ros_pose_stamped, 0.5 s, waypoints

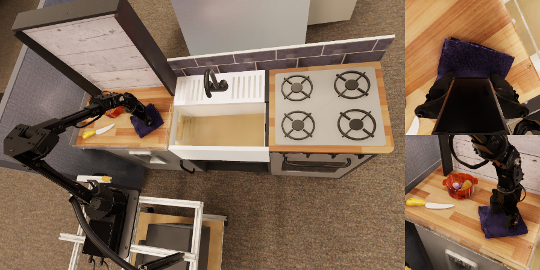R 295 -59 21, 2 -1 -100, -58 -82 0, 51. Camera -1 -501 700, 31 30 -90, 10 -96 -28
pose: {position: {x: 0.2949, y: -0.0586, z: 0.0208}, orientation: {x: 0.953, y: -0.303, z: 0.010, w: 0.004}}
gripper: {position: 0.0510}

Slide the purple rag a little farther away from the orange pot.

pose: {position: {x: 0.2961, y: -0.0656, z: 0.0175}, orientation: {x: 0.950, y: -0.313, z: 0.006, w: 0.002}}
gripper: {position: 0.0514}
